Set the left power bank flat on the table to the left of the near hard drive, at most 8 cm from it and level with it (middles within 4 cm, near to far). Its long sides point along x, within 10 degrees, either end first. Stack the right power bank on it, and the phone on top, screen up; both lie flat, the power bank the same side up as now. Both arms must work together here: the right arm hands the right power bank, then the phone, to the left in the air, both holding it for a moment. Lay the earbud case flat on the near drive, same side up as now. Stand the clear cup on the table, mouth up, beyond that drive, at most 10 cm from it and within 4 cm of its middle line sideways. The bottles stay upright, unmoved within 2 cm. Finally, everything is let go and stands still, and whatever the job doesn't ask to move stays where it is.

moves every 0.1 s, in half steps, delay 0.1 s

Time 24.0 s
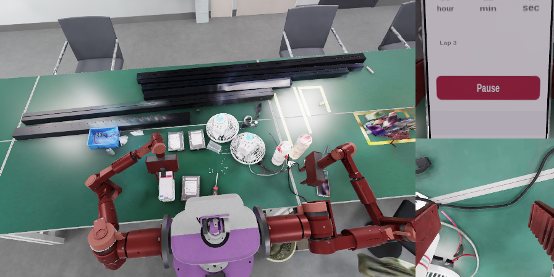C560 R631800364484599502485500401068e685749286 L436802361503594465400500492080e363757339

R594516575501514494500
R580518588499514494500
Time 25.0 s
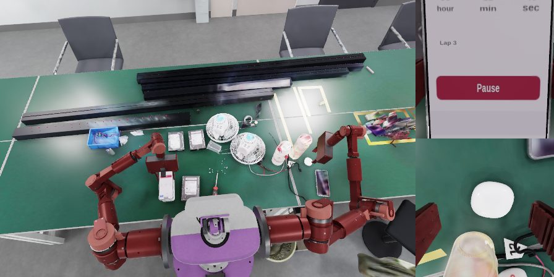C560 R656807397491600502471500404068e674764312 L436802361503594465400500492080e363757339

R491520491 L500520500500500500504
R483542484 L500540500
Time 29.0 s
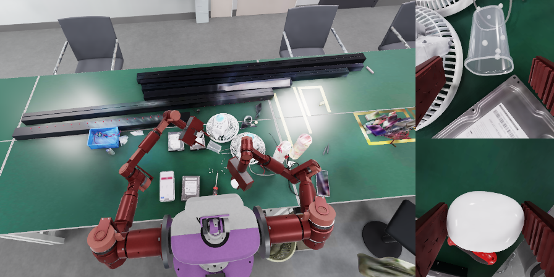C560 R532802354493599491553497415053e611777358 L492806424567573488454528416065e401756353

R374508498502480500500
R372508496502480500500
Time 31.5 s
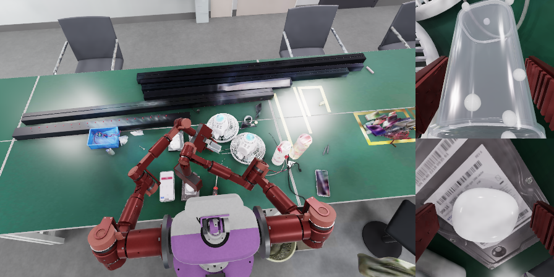C560 R471812354502600493577494437071e551772349 L506819420568573488454528416054e410761350

R500442504 L500500500500500500494e497490506
R500468502 L500500500500500500489e495490506
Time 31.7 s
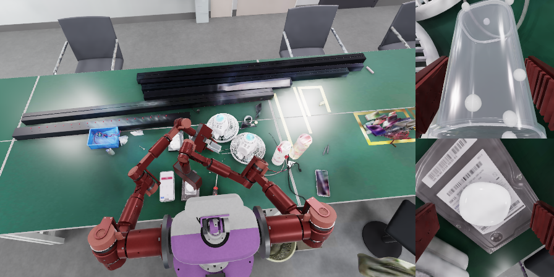C560 R471805355502600493577494437071e549770350 L506819420567573488454528416053e410761351

R500494500 L500500502500500500494
R500500500 L500500500500500500494
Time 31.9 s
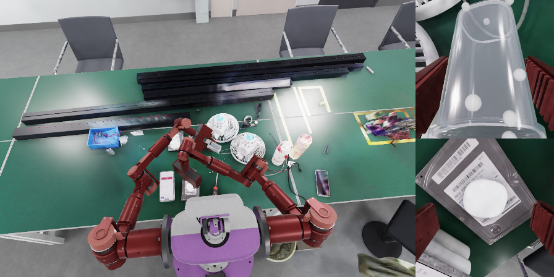C560 R471802355502600493577494437071e549768351 L506819420567573487454528416053e410760351

L500500500500500500494
L500500500500500500504
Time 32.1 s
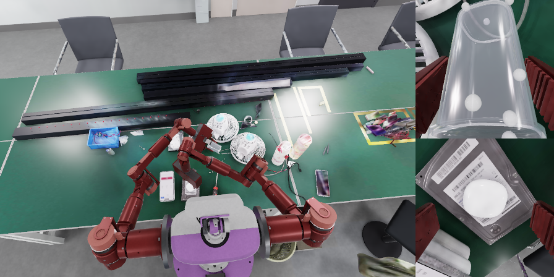C560 R471802355502600493577494437071e549768351 L506819420567573487454528416053e410760351

R526498500500500500520 L498476498
R552498503500500500520 L496450498502500502500
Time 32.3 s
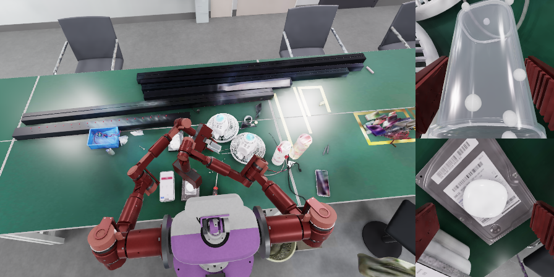C560 R472802355502600493577494437079e550769351 L505819420567573487454528416053e409759351

R586498506500502500505 L474444482510502525500
R612498506 L449444465518502544500
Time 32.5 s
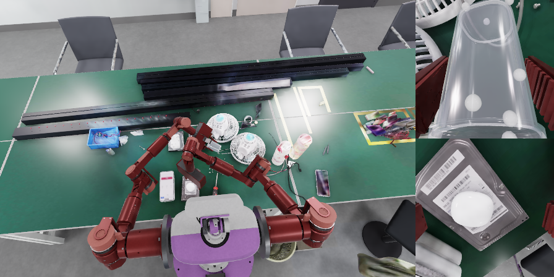C560 R479802355502600493577494437091e555771352 L504813418564576488453527416053e406758352

R622498509 L437462460524502550500
R622498509 L432480458525502555500
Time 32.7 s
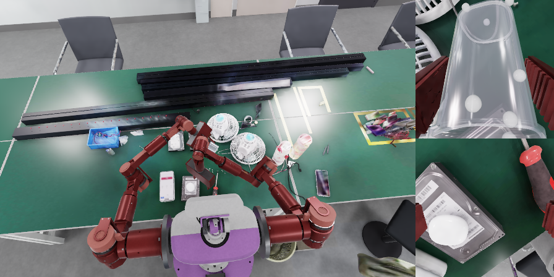C560 R491802355502600493577494437091e564776353 L498808414550587494448524418053e400753354

R624498509 L432482458527502555500
R624498507e611514516 L436484454527504555500
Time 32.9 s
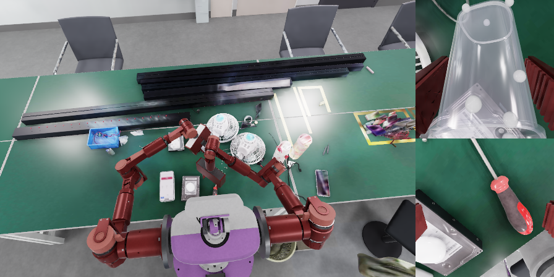C560 R504801356502600493577494436091e574779354 L491805409530595502443520420053e397749355

R622498507e617504517 L434484456527504555500
R624496509 L434484456527502553500
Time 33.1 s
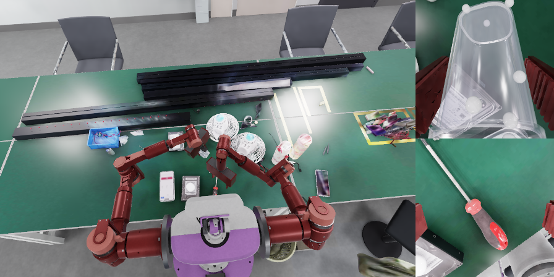C560 R517801357502600493577494436091e586781355 L484804404510599512439516423053e397744357

R624496509 L438486456527502553500
R624496507 L440490456529502555500
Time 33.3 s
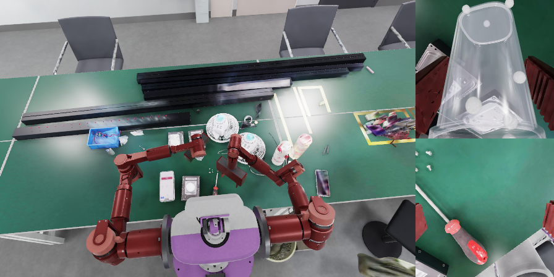C560 R530800358502600493577494436091e598781355 L476802400490597522436511424053e399740358

R622496507e631482492 L451508465529504553500
R620498507e634474484 L462522474529504551500
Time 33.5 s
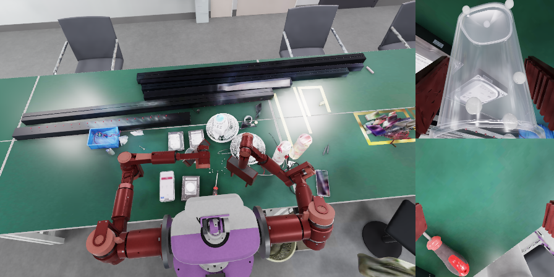C560 R544800358502600493577494436091e611781354 L470801395471590533433506426053e404738359

R598498507 L479532484522502540500
R572498505 L496534496516502528500
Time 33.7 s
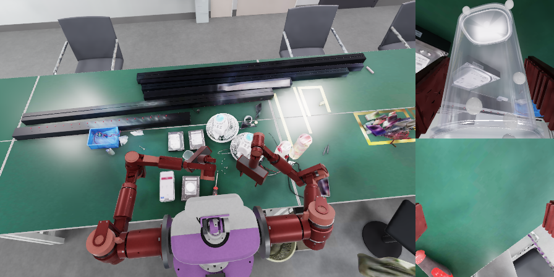C560 R556800359502600493577494436091e624779353 L467803393456579542432502427053e411738359

R536500503 L498520498509500515500
R508500501e518486504 L498508498
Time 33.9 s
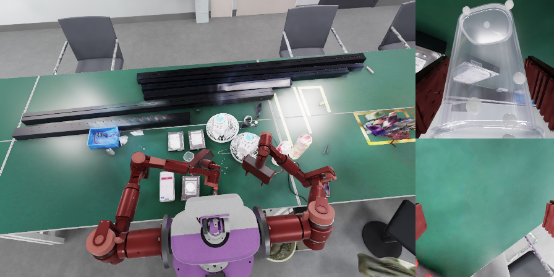C560 R562799359502600493577494436091e630777351 L467806393450573547431500427053e416739359

Re511488507 L498504498
hold
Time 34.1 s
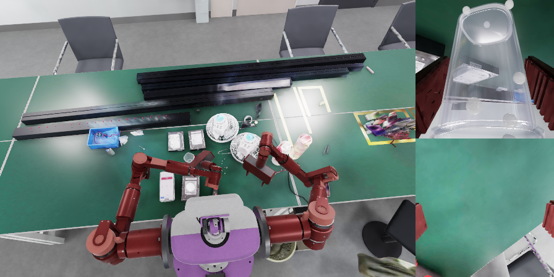C560 R562799359502600493577494436091e632777351 L467807393449572547431499427053e417739359

hold
hold
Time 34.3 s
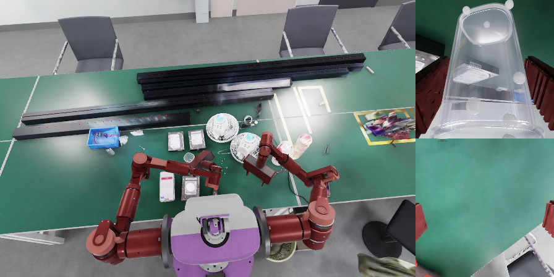C560 R562799359502600493577494436091e632776351 L467807393449572547432499427053e417739359

L504520496
L509538495
L505534494
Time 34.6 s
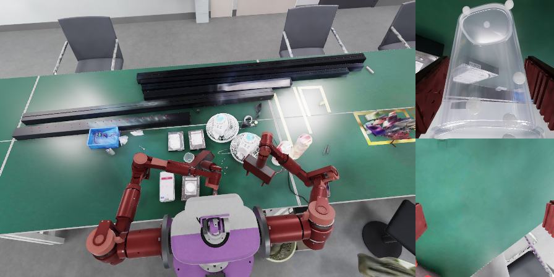C560 R562799359502600493577494436091e632776351 L467809393449572547432499427053e417740358

L500524498
L500514500500500500527
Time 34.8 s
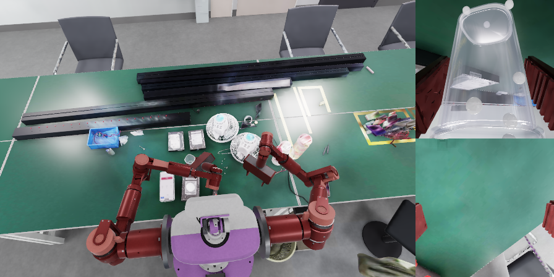C560 R562799359502600493577494436091e632776351 L467812392449572547432499427053e418742358

L500504498500500500527
L500500500500500500510
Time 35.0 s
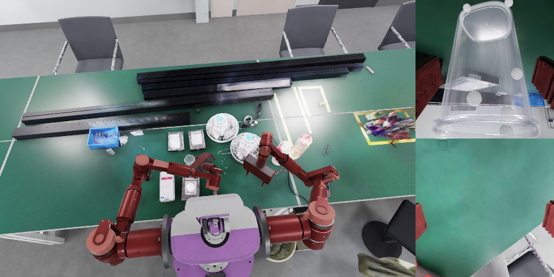C560 R562799359502600493577494436091e632776351 L467813392449572547432499427074e418742358

hold
hold
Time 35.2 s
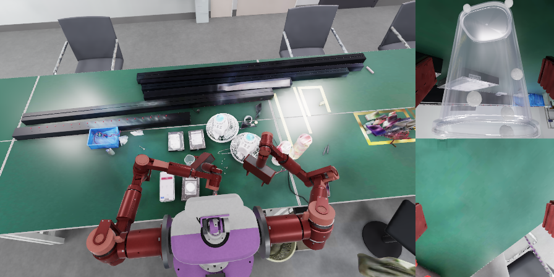C560 R562799359502600493577494436091e632776351 L467813392449572547432499427079e418742358

hold
L513480485
L529458472
L539424463
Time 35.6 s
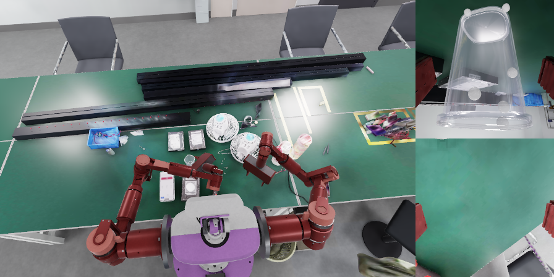C560 R562799359502600493577494436091e632776351 L469811390449572547432499427079e420742358

L546396458
L533408471500502500512
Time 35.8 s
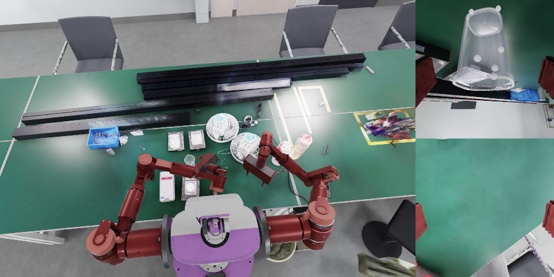C560 R562799359502600493577494436091e632776351 L474802386449572546432499426079e424739358

L519430486500502500512
L509464495e510462505
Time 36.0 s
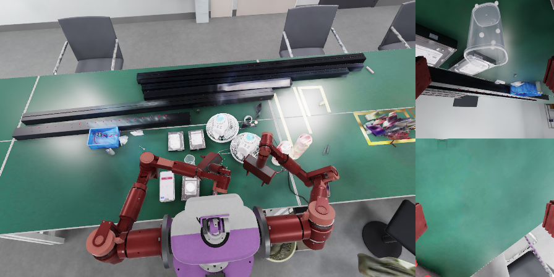C560 R562799359502600493577494436091e632776351 L477793383450572547431500427089e427735358

L504490500e504474504
hold
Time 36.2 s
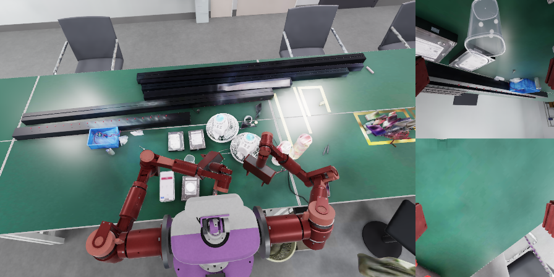C560 R562799359502600493577494436091e632776351 L478789382449572547432499427091e428732359

hold
hold
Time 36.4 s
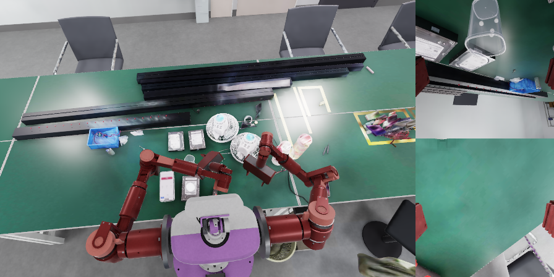C560 R562799359502600493577494436091e632776351 L478789383449572547432499427091e428731359

hold
hold
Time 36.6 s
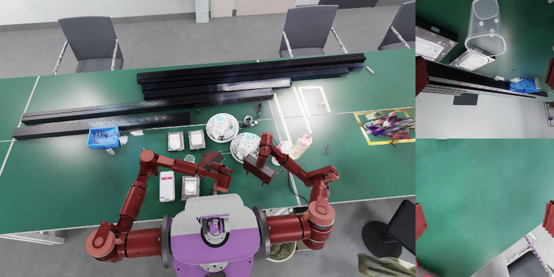C560 R562799359502600493577494436091e632776351 L478789383449572547432499427091e428731359

hold
hold
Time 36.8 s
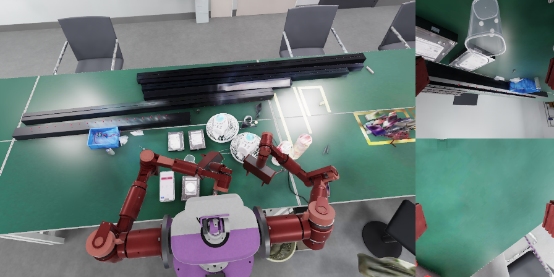C560 R562799359502600493577494436091e632776351 L478789383449572547432499427091e428731359

hold
hold
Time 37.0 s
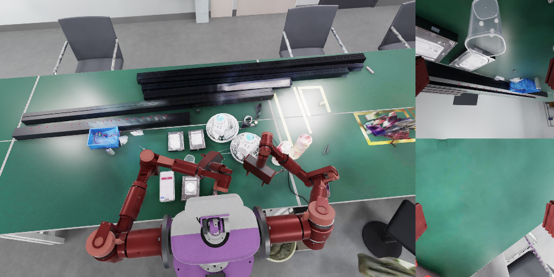C560 R562799359502600493577494436091e632776351 L478789383449572547432499427091e428731359

hold
hold
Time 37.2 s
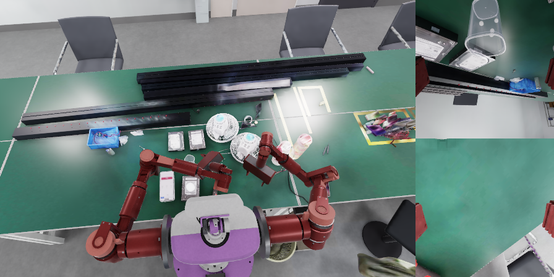C560 R562799359502600493577494436091e632776351 L478789383449572547432499427091e428731359

hold
hold
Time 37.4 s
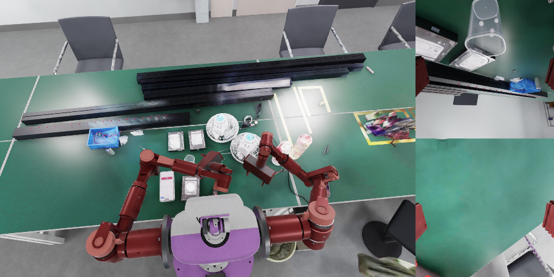C560 R562799359502600493577494436091e632776351 L478789383449572547432499427091e428731359

done
